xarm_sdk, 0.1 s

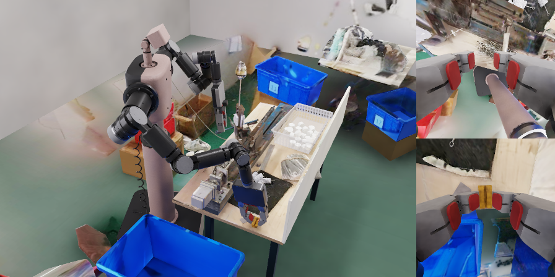R 560 -388 31, 21 10 -97, 91 -38 15, 21. L 358 144 209, 14 -15 -98, -15 -98 13, 51. Camera 457 -1623 1346, -8 82 -56, 99 10 0
right.set_servo_cartesian([560.2, -388.0, 30.9, 171.1, -9.9, 68.9])
right.set_gripper_position(168)
left.set_servo_cartesian([358.1, 143.7, 209.1, 172.6, -9.2, -7.2])
left.set_gripper_position(407)

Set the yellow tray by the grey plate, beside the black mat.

right.set_servo_cartesian([560.3, -387.9, 28.0, 171.1, -9.1, 69.0])
right.set_gripper_position(163)
left.set_servo_cartesian([358.2, 143.5, 209.2, 172.6, -9.3, -7.2])
left.set_gripper_position(429)
